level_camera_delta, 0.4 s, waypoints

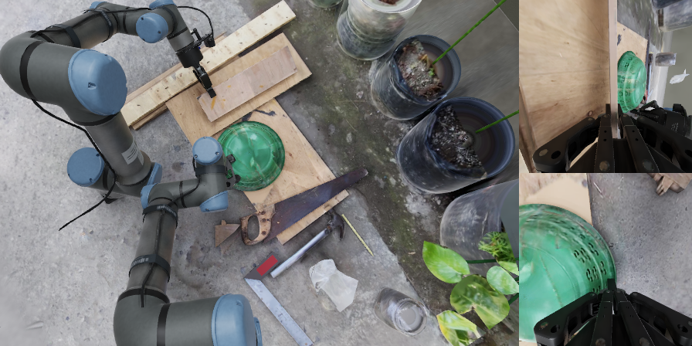R -139 1159 209, 0 100 0, -85 0 -52, 0. L -168 1111 474, 43 60 -67, 33 -80 -51, 11. Camera 1202, 0 99 17, 100 0 0

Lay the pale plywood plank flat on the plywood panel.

R510410490511502499550 L500512500500499501566
